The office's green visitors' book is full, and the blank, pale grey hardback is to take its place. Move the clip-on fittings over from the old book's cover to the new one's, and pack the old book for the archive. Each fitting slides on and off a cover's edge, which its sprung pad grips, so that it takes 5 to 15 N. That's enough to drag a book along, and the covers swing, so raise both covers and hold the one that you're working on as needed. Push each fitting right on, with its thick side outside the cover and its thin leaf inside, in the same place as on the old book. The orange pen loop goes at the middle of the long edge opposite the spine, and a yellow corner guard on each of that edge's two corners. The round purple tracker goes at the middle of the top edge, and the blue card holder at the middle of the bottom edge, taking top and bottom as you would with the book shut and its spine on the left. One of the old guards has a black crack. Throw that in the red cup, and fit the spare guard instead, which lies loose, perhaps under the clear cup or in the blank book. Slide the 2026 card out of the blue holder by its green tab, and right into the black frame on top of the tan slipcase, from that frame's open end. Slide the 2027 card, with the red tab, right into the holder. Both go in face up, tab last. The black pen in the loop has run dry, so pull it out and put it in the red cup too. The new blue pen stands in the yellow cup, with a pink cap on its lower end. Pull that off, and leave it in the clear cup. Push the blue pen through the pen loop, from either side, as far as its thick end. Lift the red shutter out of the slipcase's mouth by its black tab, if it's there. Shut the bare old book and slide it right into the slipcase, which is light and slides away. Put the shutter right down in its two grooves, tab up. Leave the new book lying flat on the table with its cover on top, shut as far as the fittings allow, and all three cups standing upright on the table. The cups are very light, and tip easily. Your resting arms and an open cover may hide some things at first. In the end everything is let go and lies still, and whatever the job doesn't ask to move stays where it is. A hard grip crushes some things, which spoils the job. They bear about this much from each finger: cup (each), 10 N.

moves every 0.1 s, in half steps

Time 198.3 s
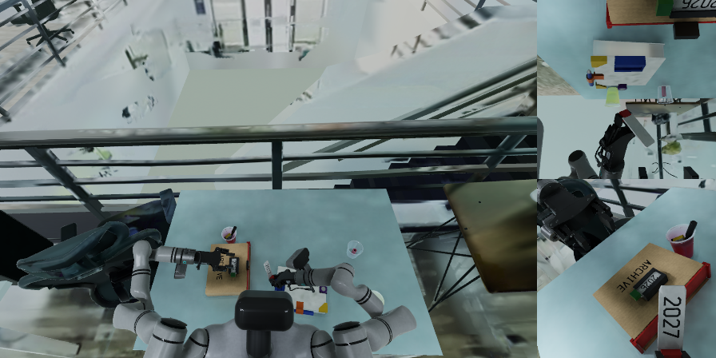C551 R496763332433572519560537571020e589727288 L458742343597524499502499600043e388725293

R505518508480518477500 L486494501
R500514500480518479500 L486496499
R497508490480518479500e455490570 L492496501
R497506482480518479500
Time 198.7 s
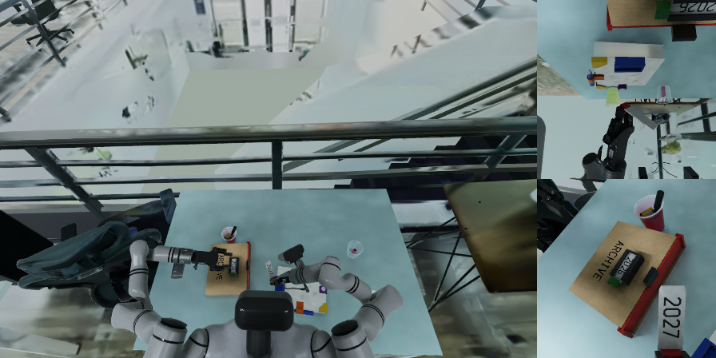C551 R497766332446583516574537556020e584724300 L456741343597524499502499600043e387724293

R496504470480518479500
R499504464480518479500
R505504458478516480500
R508506449478516480500
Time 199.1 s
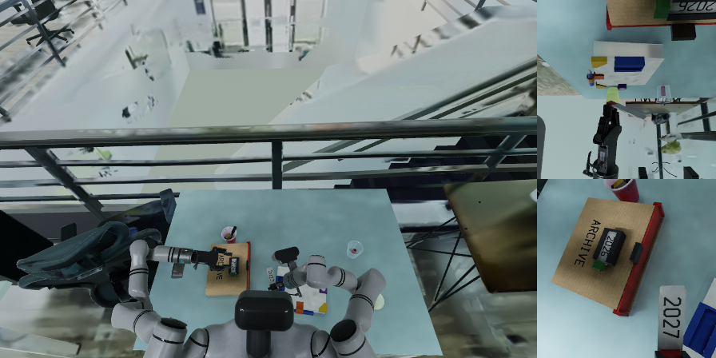C551 R498768324463592508588532535020e572721313 L456741343597524499502499600043e387724293

R512510447478518478500
R514512447478518480500
R509518459476518480500
R506522467476518480500e468482522
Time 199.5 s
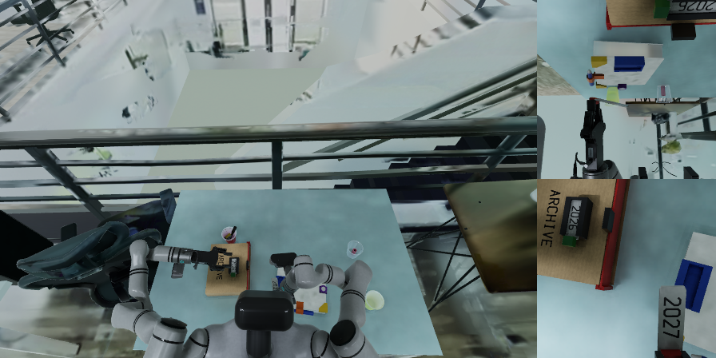C551 R501771314477597496596523516020e563719318 L456741343597524499502499600043e387724293

R502528472476520480500e469482520
R502532474478520480500
R500538472476520480500
R498538470479518482500
